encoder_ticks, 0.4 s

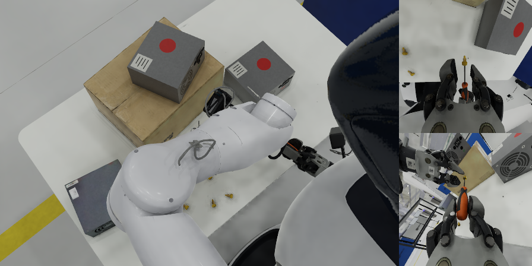R joints -126 -71 74 -95 -50 -27 -42, 243 -164 116, 97 26 5, 21 -64 -74, 24. L joints -8 -95 29 -89 -109 38 33, 355 -129 144, 32 -26 -91, 21 -92 34, 29. Camera 145 224 1082, 27 -23 -93, -66 -76 0
612,1243,2886,969,1480,1742,1574,24,1952,964,2379,1035,802,2482,2426,29

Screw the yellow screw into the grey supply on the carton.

613,1252,2896,947,1472,1765,1589,0,1851,964,2352,1025,734,2523,2424,30
